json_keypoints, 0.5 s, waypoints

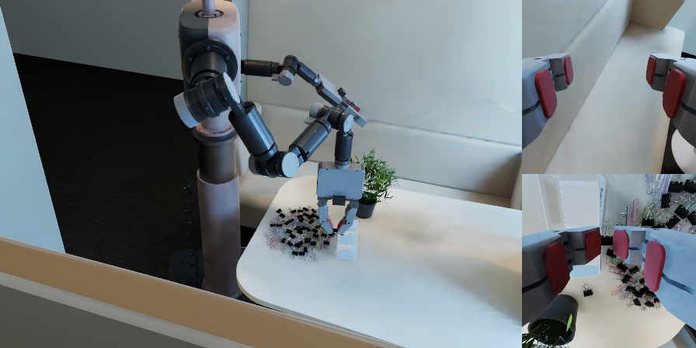R 397 -296 57, -1 0 -100, -98 18 1, 17. L 626 414 101, 76 1 -65, 0 -100 -2, 105. Base. Camera 66 -1722 1276, 5 82 -56, 100 -6 0
{"right": {"points": [397.5, -295.4, 177.2, 415.1, -299.3, 57.1, 378.5, -292.7, 57.3]}, "left": {"points": [534.5, 413.0, 178.5, 626.0, 351.7, 99.8, 626.3, 477.0, 102.3]}, "base": [0.0, 0.0, 0.000]}

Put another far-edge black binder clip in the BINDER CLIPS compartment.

{"right": {"points": [433.3, -262.5, 166.3, 450.6, -266.9, 46.2, 414.6, -258.9, 46.4]}, "left": {"points": [534.0, 413.6, 178.5, 625.6, 352.5, 99.8, 625.8, 477.5, 102.3]}, "base": [0.0, 0.0, 0.004]}
